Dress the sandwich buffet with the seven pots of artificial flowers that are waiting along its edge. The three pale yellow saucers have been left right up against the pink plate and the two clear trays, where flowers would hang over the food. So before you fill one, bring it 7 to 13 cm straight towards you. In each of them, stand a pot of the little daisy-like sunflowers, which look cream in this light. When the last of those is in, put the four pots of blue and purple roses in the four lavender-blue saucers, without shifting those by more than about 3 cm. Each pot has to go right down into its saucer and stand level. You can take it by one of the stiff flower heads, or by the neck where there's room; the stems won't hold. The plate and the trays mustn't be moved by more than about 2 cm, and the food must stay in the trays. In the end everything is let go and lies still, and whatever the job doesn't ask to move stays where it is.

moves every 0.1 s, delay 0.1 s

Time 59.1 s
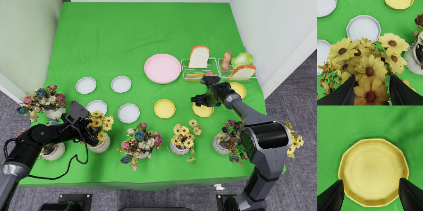C562 R558701362500596529600501498060 L444665320538578550579500439036

R499490502
R498492501
R498492500
R498492500
R498492501
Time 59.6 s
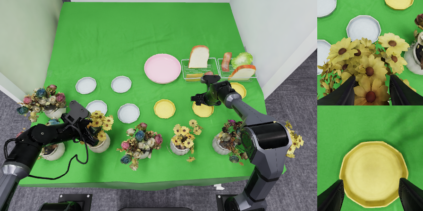C562 R558700362500596529600501498060 L444665320538578550579500439036

R499493501
R499495501
R499498500
hold
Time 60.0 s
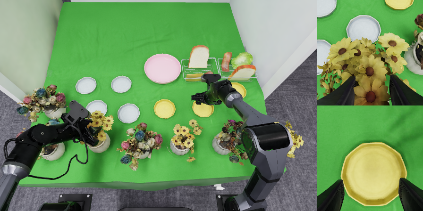C562 R558698363500595530600501498060 L444665320538578550579500439036

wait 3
R503492501 L510496508
R504484501 L520492517500501500490
R511483504 L528493525
R517486507 L531497529501501500490
